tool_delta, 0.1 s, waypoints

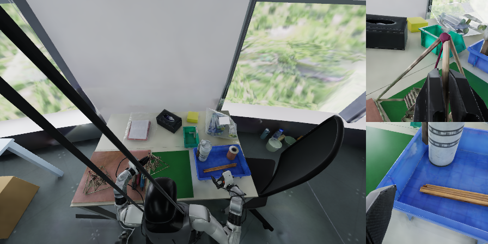R 222 860 328, -39 41 83, 91 2 42, 82. L -217 796 404, 63 11 77, 78 -9 -62, 6. Camera 1002, 0 75 66, 100 0 0

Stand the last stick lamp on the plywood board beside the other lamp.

R500500500 L503412454538503497494
